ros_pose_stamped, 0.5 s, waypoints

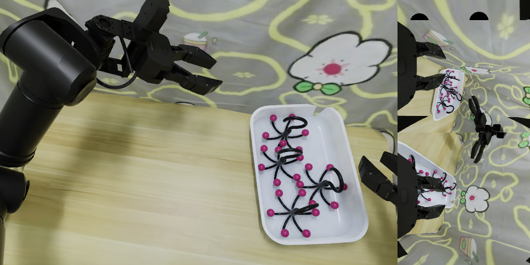R 366 -323 208, 77 34 -54, 35 -93 -8, 45. L 508 30 234, 24 -78 -58, -94 -35 8, 52. Camera 157 10 772, 36 5 -93, 14 -99 0
right_pose: {position: {x: 0.3661, y: -0.3231, z: 0.2075}, orientation: {x: -0.866, y: -0.136, z: -0.466, w: 0.120}}
right_gripper: {position: 0.0454}
left_pose: {position: {x: 0.5079, y: 0.0301, z: 0.2343}, orientation: {x: 0.739, y: -0.493, z: 0.356, w: 0.290}}
left_gripper: {position: 0.0519}

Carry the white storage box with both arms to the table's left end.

right_pose: {position: {x: 0.3177, y: -0.3613, z: 0.1248}, orientation: {x: -0.891, y: -0.073, z: -0.438, w: 0.091}}
right_gripper: {position: 0.0360}
left_pose: {position: {x: 0.5305, y: -0.1222, z: 0.1311}, orientation: {x: 0.722, y: -0.569, z: 0.272, w: 0.286}}
left_gripper: {position: 0.0362}
